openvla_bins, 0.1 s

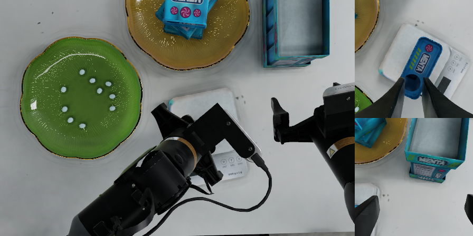R 217 -34 645, -14 -61 78, 97 -24 -2, 99. L 35 24 649, 27 -20 94, 63 77 -1, 19. Camera 805, -2 0 -100

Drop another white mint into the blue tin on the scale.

128 128 128 128 128 128 255 128 128 128 128 128 128 50
